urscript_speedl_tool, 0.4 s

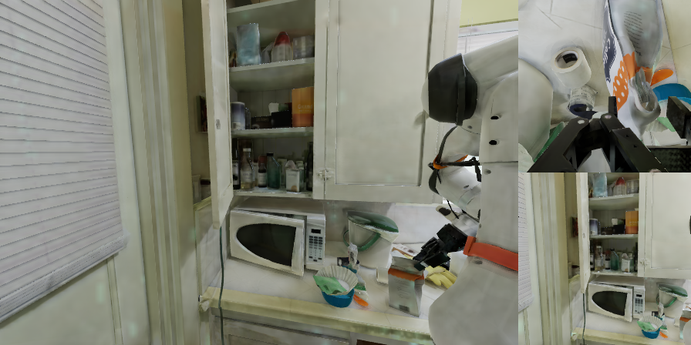R 542 385 605, -48 81 33, -59 -2 -81, 52. Camera 550, 0 11 99, 100 1 0

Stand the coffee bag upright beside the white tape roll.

speedl(in_tool([-0.001, 0.000, 0.001, -0.01, 0.00, 0.00]), a=5)
rq_move(75)
